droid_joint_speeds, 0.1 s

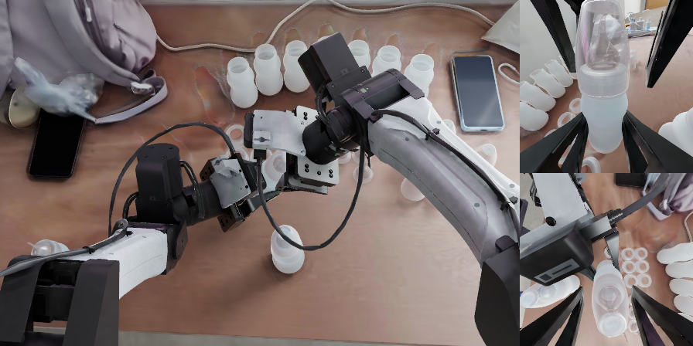R joints 32 107 89 -51 -29 -57, 322 63 159, 2 57 -82, 100 6 6, 65. L joints -1 89 26 26 51 42, 324 93 101, 49 -79 -37, -87 -45 -20, 45. Camera 3 9 839, 41 12 -91, 7 -99 -10

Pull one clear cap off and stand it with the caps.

[0.01, 0.01, 0.01, 0.01, 0.00, 0.01, 0.35, 0.00, 0.00, 0.00, 0.00, 0.00, 0.00, 1.00]
